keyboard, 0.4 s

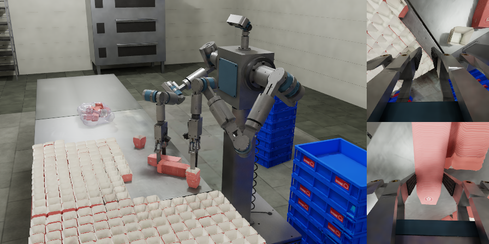R -118 878 1799, 0 100 0, -36 -1 -93, 55. L 46 737 1464, -3 99 -12, 30 12 95, 23. Camera 906, 0 34 94, 100 0 0

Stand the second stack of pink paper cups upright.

R> r18 w1 x6
